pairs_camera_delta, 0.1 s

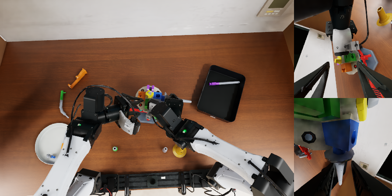R 104 7 795, 7 -57 82, 6 -82 -57, 39. L -33 35 720, 81 -17 56, -20 82 54, 63. Camera 903, 0 -37 -93

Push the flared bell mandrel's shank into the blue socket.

R: position x=+10 y=+3 z=+3 rotation rx=+0.0 ry=+2.1 rz=+0.2 grip=+1 | L: position x=+0 y=+0 z=+0 rotation rx=+0.0 ry=+0.0 rz=+0.0 grip=+1
